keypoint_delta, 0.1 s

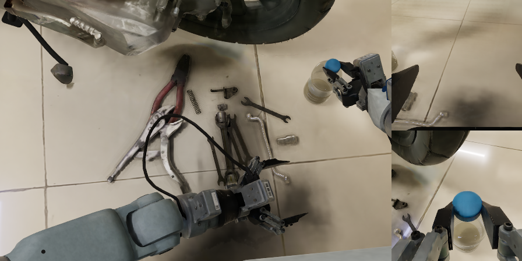R 276 1032 431, -36 62 70, 89 1 46, 29. L 194 1027 186, 89 35 28, 30 0 -95, 100. Camera 1202, 0 96 28, 100 0 0

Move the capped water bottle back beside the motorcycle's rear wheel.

R500502520528498516476497489 L500500500501500496498500504
